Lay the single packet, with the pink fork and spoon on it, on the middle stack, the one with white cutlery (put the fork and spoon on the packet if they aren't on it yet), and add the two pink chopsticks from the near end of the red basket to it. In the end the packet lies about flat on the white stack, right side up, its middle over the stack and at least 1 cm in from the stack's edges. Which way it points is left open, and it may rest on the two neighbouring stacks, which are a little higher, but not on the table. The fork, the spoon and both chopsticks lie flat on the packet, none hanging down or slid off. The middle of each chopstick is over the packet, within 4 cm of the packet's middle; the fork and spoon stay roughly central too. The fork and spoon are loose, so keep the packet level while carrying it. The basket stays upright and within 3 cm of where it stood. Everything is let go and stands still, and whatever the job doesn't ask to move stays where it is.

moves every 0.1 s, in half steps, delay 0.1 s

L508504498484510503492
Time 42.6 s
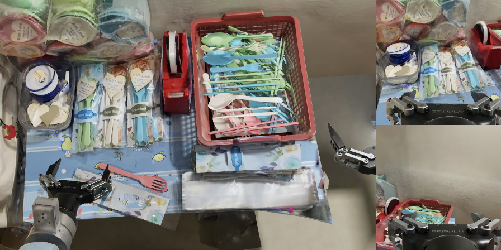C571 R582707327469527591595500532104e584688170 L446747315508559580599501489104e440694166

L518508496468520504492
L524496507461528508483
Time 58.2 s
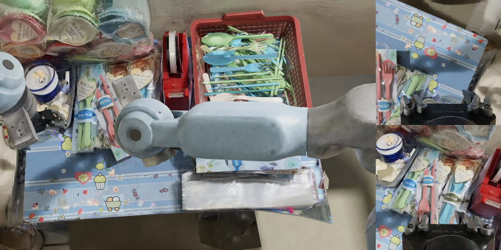C571 R474743337481590539590500544046e575653297 L427744325500600500410500457075e395602273

R500494492
hold
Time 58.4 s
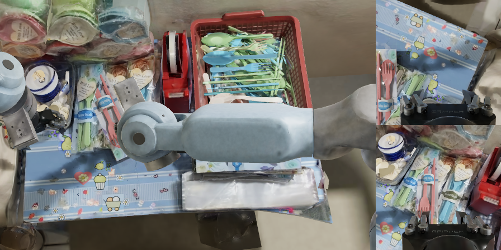C571 R475742335481590538590500544049e576653297 L427744325500600500410500457075e395602273

hold
hold
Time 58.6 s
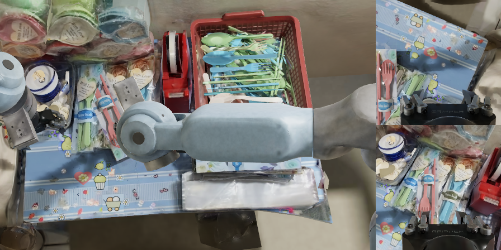C571 R475742335481590538590500544049e576653297 L427744325500600500410500457075e395602273

hold
hold
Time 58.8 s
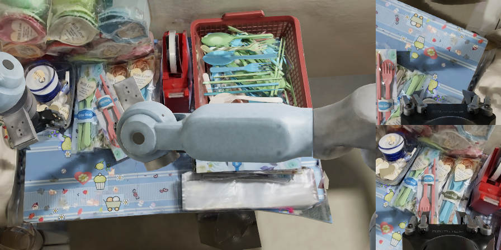C571 R475742335481590538590500544049e576653297 L427744325500600500410500457075e395602273

hold
hold
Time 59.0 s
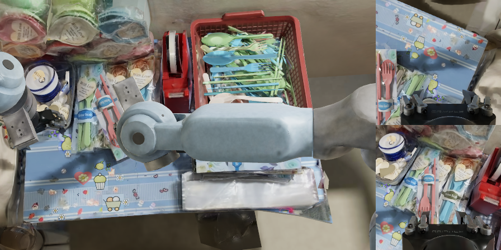C571 R475741335481590538590500544049e576653297 L427744325500600500410500457075e395602273

hold
hold
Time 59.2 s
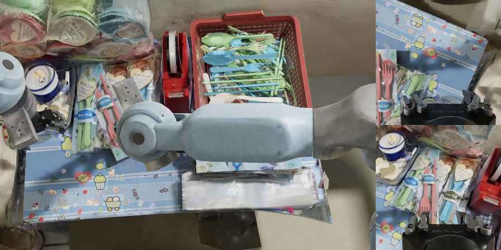C571 R475741335481590538590500544049e576653297 L427744325500600500410500457075e395602273

hold
hold
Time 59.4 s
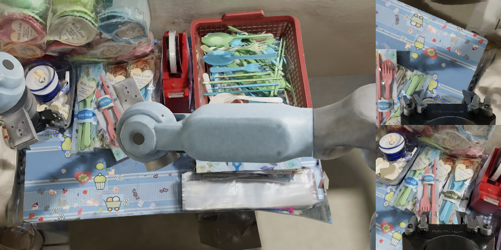C571 R475741335481590538590500544049e576653297 L427744325500600500410500457075e395602273

hold
hold
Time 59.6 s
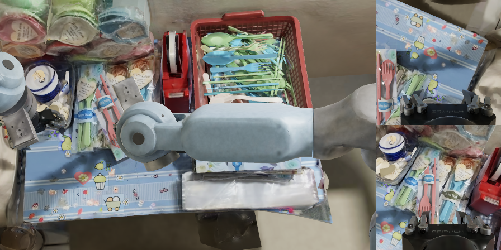C571 R475741335481590538590500544049e576653297 L427744325500600500410500457075e395602273

done
